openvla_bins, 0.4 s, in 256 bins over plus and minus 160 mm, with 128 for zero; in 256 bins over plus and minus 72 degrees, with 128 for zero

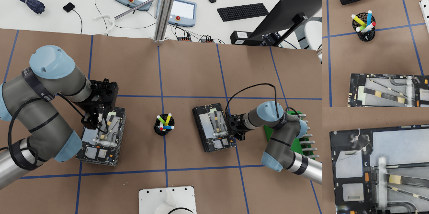R 355 124 997, -17 36 92, -19 -93 33, 8. L -208 23 700, 9 40 91, -12 91 -39, 88. Camera 980, 17 -37 -92

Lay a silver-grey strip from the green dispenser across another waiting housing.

128 129 130 128 128 128 72 128 128 128 128 128 128 255
